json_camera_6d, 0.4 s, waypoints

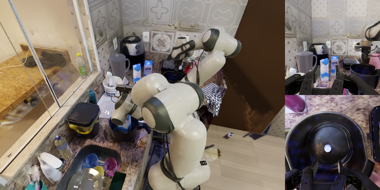R 310 -191 1521, -1 75 66, 33 -62 71, 52. L -72 -78 1134, 19 -65 74, 98 12 -14, 42. Camera 1031, 0 -75 -66
{"right": {"position": [0.310, -0.191, 1.521], "rotation": [-0.944, -0.224, 0.241, 0.329, -0.624, 0.709], "gripper": 0.052}, "left": {"position": [-0.072, -0.078, 1.134], "rotation": [0.003, -0.754, -0.657, 0.983, 0.124, -0.138], "gripper": 0.042}}

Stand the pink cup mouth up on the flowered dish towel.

{"right": {"position": [0.312, -0.192, 1.520], "rotation": [-0.942, -0.224, 0.249, 0.335, -0.624, 0.706], "gripper": 0.052}, "left": {"position": [-0.072, -0.078, 1.131], "rotation": [0.001, -0.753, -0.657, 0.983, 0.121, -0.137], "gripper": 0.042}}
